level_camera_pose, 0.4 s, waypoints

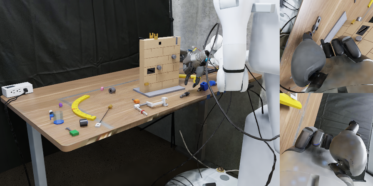R 166 310 1758, -94 -1 -35, 32 -41 -85, 95, tips -95 -112 222, -93 -224 221, -38 -138 130, -17 -140 127, 0 -149 119. L 263 436 1431, -35 90 -26, -61 -1 79, 42, tips -58 145 220, -60 199 221, -22 149 125, -2 151 121, 15 158 110. Camera 496, 0 32 95, 100 0 0
R541578689406499465532459415095t500500500i500500500m500500500r500500500l500500500 L566609608465590474439499579042t500500500i500500500m500500500r500500500l500500500

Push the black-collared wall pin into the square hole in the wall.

L561621603464590474439498579041
